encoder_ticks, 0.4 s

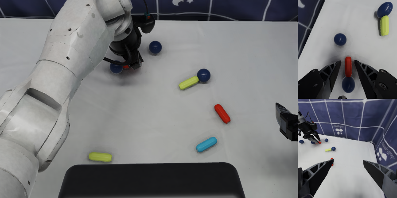R joints -117 -79 124 -134 -2 49 49, 356 -299 168, 79 23 -57, 28 -96 -1, 80. L joints 36 -89 -54 -38 40 38 -72, 558 41 28, 10 -24 -97, -93 -36 -1, 36. Camera -1 4 867, 47 0 -88, 1 -100 1
717,1146,3461,524,2025,2604,2602,80,2453,1033,1436,1614,2500,2484,1231,36

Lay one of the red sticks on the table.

717,1146,3461,524,2025,2604,2602,80,2453,1025,1430,1637,2496,2472,1248,36
